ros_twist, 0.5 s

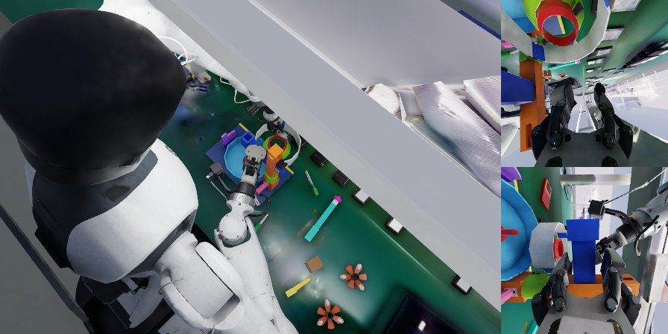R 348 -47 190, 86 50 0, 0 1 100, 62. L 465 -76 207, 17 -57 -80, 98 2 19, 34. Camera 54 -318 1131, 24 25 -94, 71 -70 0

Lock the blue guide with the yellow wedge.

right_twist: {linear: {x: -0.082, y: -0.083, z: -0.007}, angular: {x: -0.15, y: 0.06, z: 0.10}}
right_gripper: {position: 0.041}
left_twist: {linear: {x: 0.000, y: 0.000, z: 0.000}, angular: {x: 0.00, y: 0.00, z: 0.00}}
left_gripper: {position: 0.034}
